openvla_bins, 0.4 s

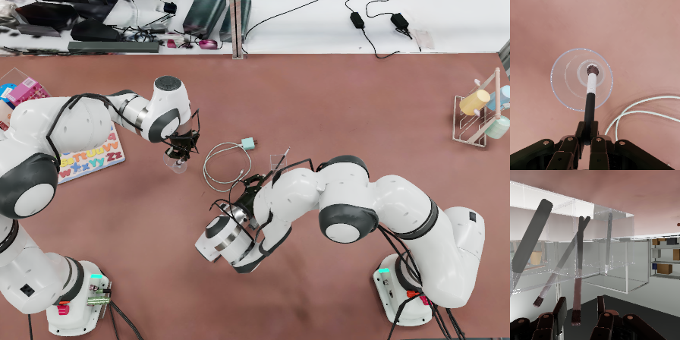R 69 26 1208, 65 -65 38, -75 -60 27, 39. L -241 -48 1223, -4 52 85, 68 -61 40, 11. Camera 1220, 1 -43 -90

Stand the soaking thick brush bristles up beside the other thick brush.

128 128 128 128 128 128 115 127 129 128 127 127 129 0
